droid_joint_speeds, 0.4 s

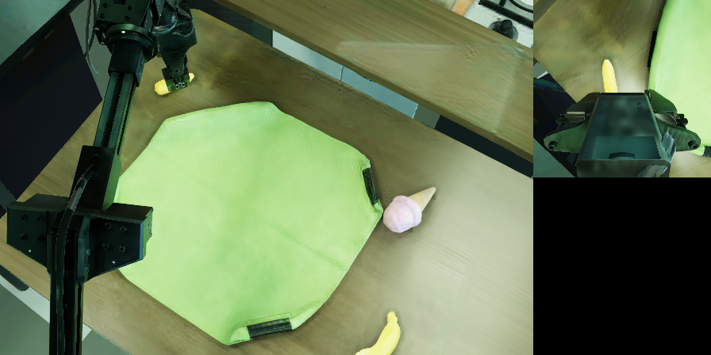R joints 26 52 -51 -1 87 62, 433 213 77, 5 2 -100, -59 -80 -4, 46. Camera 105 -140 756, 36 23 -91, 55 -84 0

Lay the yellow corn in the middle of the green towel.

[0.04, 0.17, -0.19, 0.00, -0.01, -0.03, 0.18]
